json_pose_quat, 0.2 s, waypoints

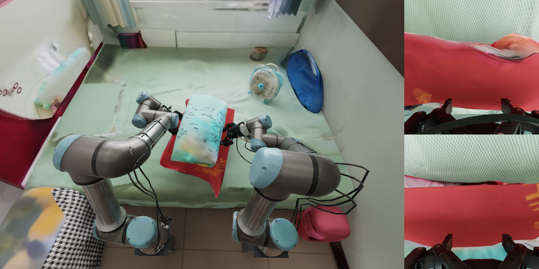R 529 -56 169, 14 70 -70, -98 20 1, 88. L 563 158 203, -12 -67 -74, 99 -16 -1, 88. Camera -96 39 1116, 56 1 -83, 1 -100 0
{"right": {"position": [0.529, -0.056, 0.169], "rotation": [0.301, -0.581, 0.714, 0.249], "gripper": 0.088}, "left": {"position": [0.563, 0.158, 0.203], "rotation": [0.232, 0.710, 0.603, -0.279], "gripper": 0.088}}

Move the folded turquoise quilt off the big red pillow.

{"right": {"position": [0.531, -0.055, 0.175], "rotation": [0.305, -0.582, 0.711, 0.249]}, "left": {"position": [0.564, 0.154, 0.209], "rotation": [0.235, 0.711, 0.601, -0.279]}}
